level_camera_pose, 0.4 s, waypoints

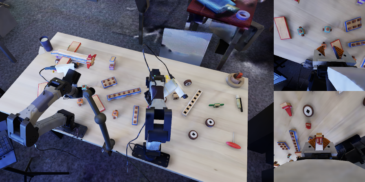R 81 937 482, -3 100 1, 43 2 -90, 30. L -347 944 565, -1 93 38, 100 -2 7, 50. Camera 1037, 0 85 53, 100 0 0
R520734370497600501543502410030 L413736391499593538600498507050

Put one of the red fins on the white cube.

R511732377498600501583503445000 L413736391499593538600498507052
